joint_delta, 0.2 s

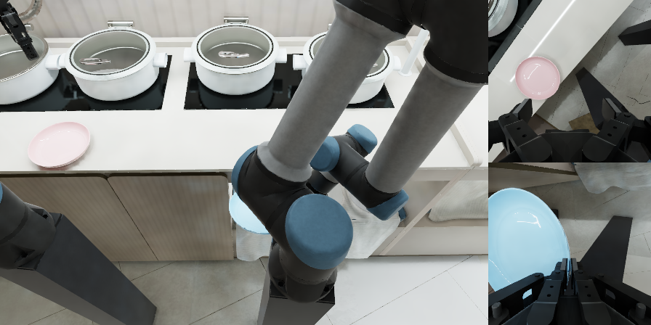R joints -228 -63 155 -153 -83 -53, 221 -332 500, -23 44 -87, 0 -89 -45, 5. L joints -204 -116 117 -89 -91 18, 326 325 915, -2 0 -100, -68 -73 2, 85. Camera -243 -224 1323, 59 6 -80, 10 -99 0

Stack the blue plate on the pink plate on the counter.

R644365498607500523495
